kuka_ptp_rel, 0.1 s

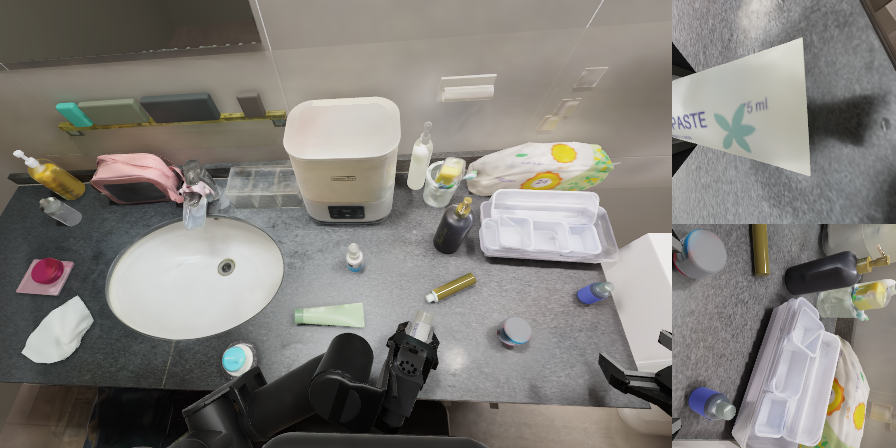R joints 37 -8 -54 -141 -4 44 67, 252 -435 162, 75 28 -60, 36 -93 1, 107. L joints -12 13 -57 -123 -104 -52 -81, 264 -99 69, 55 -28 -79, 39 92 -6, 42. Camera 153 3 792, 46 11 -88, 6 -99 -10

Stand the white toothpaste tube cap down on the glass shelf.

L: PTP_REL {A1 1.48, A2 2.70, A3 2.93, A4 -3.71, A5 1.80, A6 1.68, A7 -0.53}
L: GRIP(0.0)
